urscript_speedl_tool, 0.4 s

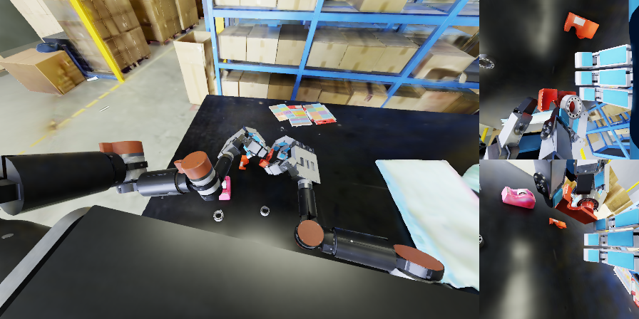R 130 504 384, -51 82 27, -61 -12 -79, 67, tips -99 -51 144, -129 -154 145, -84 -144 139, -56 -159 135. L 93 486 426, 75 63 -20, -14 44 89, 28, tips -100 64 136, -99 115 135, -64 116 125, -36 127 116. Base. Head 12 52. Camera 650, -1 78 62, 100 1 0

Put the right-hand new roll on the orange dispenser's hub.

speedl(in_tool([0.000, 0.000, 0.000, 0.00, 0.00, 0.00]), a=5) # right
rq_move(138) # right
set_thumb([0.000, 0.000, 0.000]) # right
set_index([0.000, 0.000, 0.000]) # right
set_middle([0.000, 0.000, 0.000]) # right
set_ring([0.000, 0.000, 0.000]) # right
speedl(in_tool([-0.001, -0.004, 0.013, 0.04, -0.12, -0.02]), a=5) # left
rq_move(208) # left
set_thumb([0.000, 0.000, 0.000]) # left
set_index([0.000, 0.000, 0.000]) # left
set_middle([0.000, 0.000, 0.000]) # left
set_ring([0.000, 0.000, 0.000]) # left
set_base([0.000, 0.000, 0.000])
set_head([0.00, 0.00])
